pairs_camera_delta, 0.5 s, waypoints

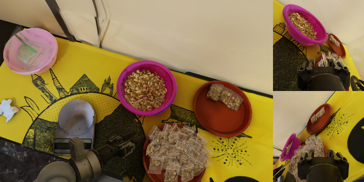R 269 319 605, -5 -63 77, 56 63 55, 44. L 4 162 643, 72 -26 64, 68 8 -73, 43. Camera 757, 1 -33 -95

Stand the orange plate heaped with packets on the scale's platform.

R: position x=-13 y=+13 z=+6 rotation rx=-0.6 ry=-0.1 rz=+0.1 | L: position x=+13 y=+22 z=-7 rotation rx=+0.0 ry=+0.3 rz=+0.8 grip=+1
